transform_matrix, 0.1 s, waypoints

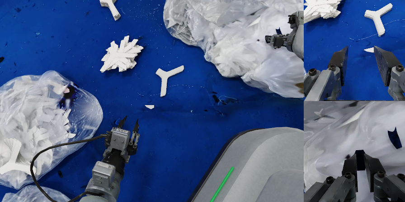R 138 -529 150, 37 -45 -81, -78 -62 -1, 12. L 348 -23 144, 30 -75 -59, -93 -37 0, 35. Camera 250 -1 758, 13 -17 -98, -81 -59 0
right matrix: 0.498 -0.784 0.371 0.138 -0.640 -0.621 -0.452 -0.529 0.585 -0.012 -0.811 0.150; gripper: 0.012
left matrix: 0.218 -0.929 0.300 0.348 -0.546 -0.371 -0.751 -0.023 0.809 0.000 -0.588 0.144; gripper: 0.035

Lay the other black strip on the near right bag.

right matrix: 0.502 -0.782 0.369 0.134 -0.634 -0.624 -0.458 -0.543 0.588 -0.004 -0.809 0.148; gripper: 0.006
left matrix: 0.225 -0.928 0.296 0.348 -0.550 -0.372 -0.748 -0.023 0.804 0.005 -0.594 0.144
